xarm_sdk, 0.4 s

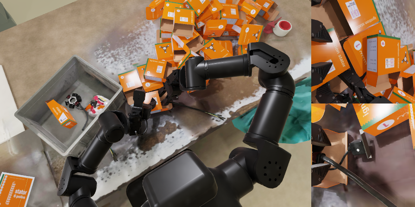R 427 -187 19, 13 39 -91, -96 29 -1, 37. L 449 -118 57, 49 -44 -75, -66 -75 1, 41. Camera 133 19 981, 28 -17 -94, -51 -86 0
right.set_servo_cartesian([426.9, -186.7, 19.4, -179.3, 24.0, -106.8])
right.set_gripper_position(294)
left.set_servo_cartesian([449.3, -117.8, 56.9, 179.6, -41.1, -41.3])
left.set_gripper_position(326)

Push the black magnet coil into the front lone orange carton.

right.set_servo_cartesian([413.7, -207.9, 59.6, -179.6, 25.4, -107.7])
right.set_gripper_position(550)
left.set_servo_cartesian([437.2, -107.5, 87.5, 179.8, -40.0, -41.7])
left.set_gripper_position(316)
